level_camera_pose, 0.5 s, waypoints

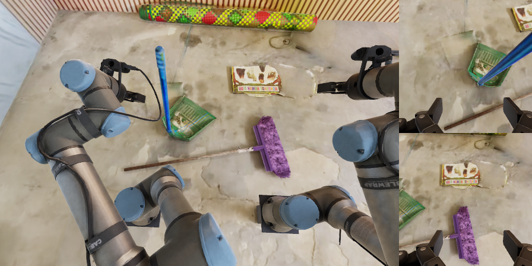R 445 552 398, 3 86 50, 100 -1 -4, 88. L -265 652 433, 9 91 41, 98 -1 -19, 88. Camera 1183, 0 92 40, 100 0 0
R611638349503586550600499496088 L434663358509591541598499481088

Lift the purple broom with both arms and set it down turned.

L465717340518595524582499443088
